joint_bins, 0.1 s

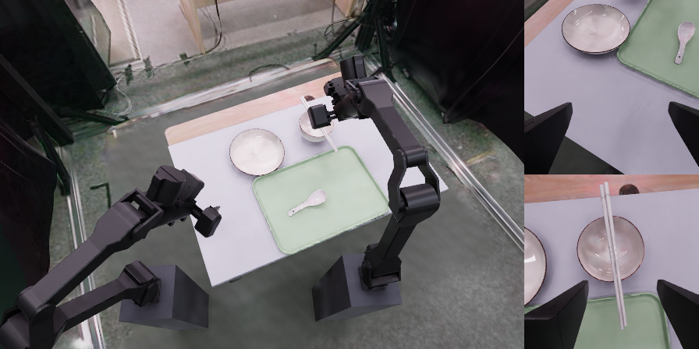R joints 8 104 95 -53 -2 -5, 439 -238 194, 46 11 -88, 24 -97 0, 59. L joints -42 49 46 -44 0 0, 190 136 197, 50 -46 -73, -67 -74 1, 86. Camera -145 6 939, 47 -3 -88, -6 -100 0

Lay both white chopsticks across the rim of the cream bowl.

127 115 122 126 130 131 177 128 128 128 128 128 128 254
